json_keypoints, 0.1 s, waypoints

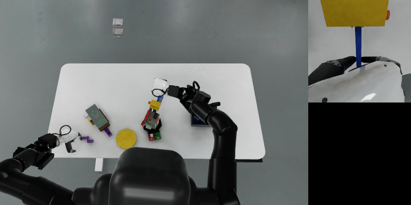R 543 -72 130, 18 -7 -98, 40 91 1, 7, tips -20 121 199, -21 156 219, -32 110 174, -53 115 167, -72 125 156. L 288 387 27, -38 -32 -87, 91 -28 -29, 63, tips 29 102 190, 30 197 197, 39 126 149, 60 131 142, 82 135 135. Camera 15 -40 1221, 40 1 -92, -2 -100 -2
{"right": {"points": [521.4, -63.0, 247.6, 538.0, -84.0, 129.9, 548.7, -59.7, 130.0], "thumb": [-19.7, 120.8, 198.6], "index": [-20.6, 156.0, 218.9], "middle": [-31.6, 109.7, 174.1], "ring": [-52.9, 115.2, 167.2], "little": [-72.0, 125.0, 156.4]}, "left": {"points": [333.1, 425.8, 131.2, 325.9, 375.3, 14.9, 249.9, 399.0, 39.1], "thumb": [29.2, 102.5, 189.7], "index": [30.4, 197.4, 197.3], "middle": [38.7, 126.3, 148.5], "ring": [60.3, 130.7, 141.8], "little": [81.5, 134.5, 135.4]}}

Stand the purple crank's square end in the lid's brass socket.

{"right": {"points": [521.4, -63.2, 246.9, 539.3, -81.2, 129.2, 547.4, -62.9, 129.3], "thumb": [-19.6, 120.1, 199.0], "index": [-20.6, 156.8, 219.1], "middle": [-31.6, 109.7, 174.0], "ring": [-52.9, 115.2, 167.1]}, "left": {"points": [334.5, 426.7, 130.5, 330.6, 374.5, 13.8, 249.9, 399.7, 38.6], "index": [30.6, 196.3, 197.7]}}
